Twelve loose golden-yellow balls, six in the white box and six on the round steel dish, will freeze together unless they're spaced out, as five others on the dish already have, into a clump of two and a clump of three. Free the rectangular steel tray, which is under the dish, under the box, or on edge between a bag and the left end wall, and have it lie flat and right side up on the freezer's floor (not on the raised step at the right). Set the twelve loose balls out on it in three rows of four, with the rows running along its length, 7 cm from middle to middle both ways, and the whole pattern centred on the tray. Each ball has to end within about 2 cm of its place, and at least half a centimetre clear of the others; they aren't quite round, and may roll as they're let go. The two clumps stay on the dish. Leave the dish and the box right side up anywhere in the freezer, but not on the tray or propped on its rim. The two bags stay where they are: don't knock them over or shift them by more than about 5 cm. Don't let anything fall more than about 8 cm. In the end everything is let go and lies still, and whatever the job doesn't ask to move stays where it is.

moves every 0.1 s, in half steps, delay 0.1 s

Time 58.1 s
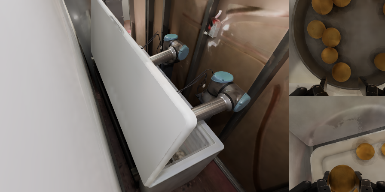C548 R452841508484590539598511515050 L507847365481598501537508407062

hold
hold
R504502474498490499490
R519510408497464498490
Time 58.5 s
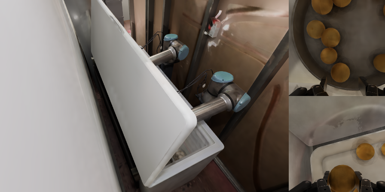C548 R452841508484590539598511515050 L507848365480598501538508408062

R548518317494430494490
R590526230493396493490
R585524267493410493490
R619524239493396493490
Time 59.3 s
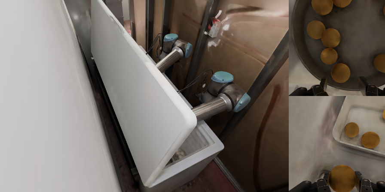C548 R468845463469593520572510568050 L507848365481598501538508408062

R557508425499468497490
R535506460500482500490
R519506481500492500490
R512506493
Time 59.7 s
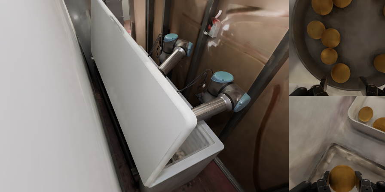C548 R475845451466593514560510579050 L507848365481598501538508408062

R506504499
R503504502
R501502503
hold
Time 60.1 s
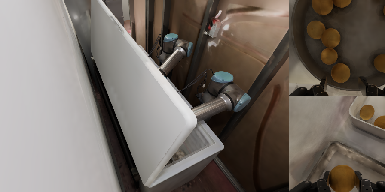C548 R477846450466593514559510580050 L507848365481598501538508408062

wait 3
L499510502
L500520504
R496510502 L497530505
R493522503 L500540504
R490532505 L497544505
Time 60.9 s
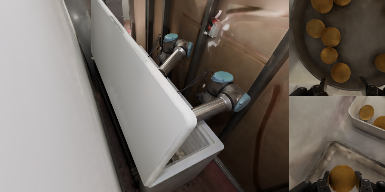C548 R476846451466593514559510580050 L506849365480598501538508408062

R487540506 L498548503
R486542507 L497548505
R484544506 L498548503
R484544506 L498548503
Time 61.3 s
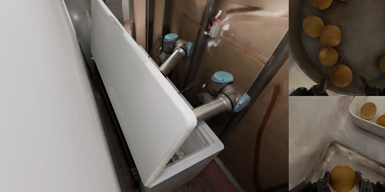C548 R475850451466593514559510580050 L505854365480598501538508408062

R484546506 L498546503
R487544506 L498542503
R487544506 L498536503
R490538505 L501528503
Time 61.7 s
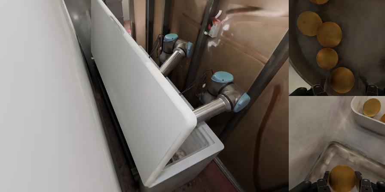C548 R473855452466593514559510580050 L505859365480598501538508408062

R490534505 L502518504
R493524503499498497514 L503512502501502498460
R496516502499498497514 L505506503501502498460
R498510499500500500514 L505502503501502498460
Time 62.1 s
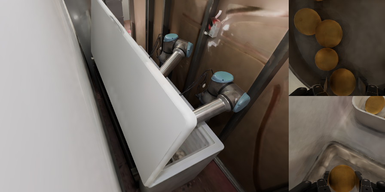C548 R471859453466593514559510580050 L504861365480598501538508408062

R500506500500500500514 L505500503
R501504498500500500514 L505498503501500498460
L505498503501500498460
R509478496 L506480502500500500460
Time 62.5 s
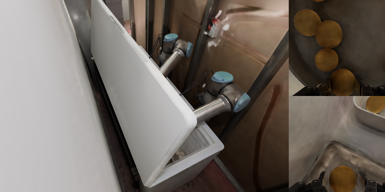C548 R471860453466593514559509580064 L504861365481598501538509408047

R517456492 L509462501500500500460
R529420488 L513434499
R535390479 L517412499
R533390481 L517414499
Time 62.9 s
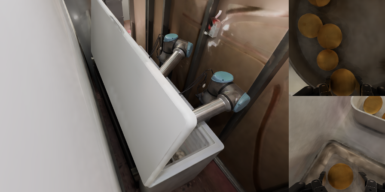C548 R473857453467593514559509580064 L506857366481598501538509408047

R531398482 L517420499
R520424487 L513444499
R513450491 L507464500
R506470494 L504480500
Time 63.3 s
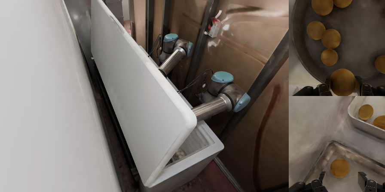C548 R477845451467593514559509580064 L507848365481598501538508408047

R502482494 L502490501
R499488494 L500494500
R498492496
R498494496
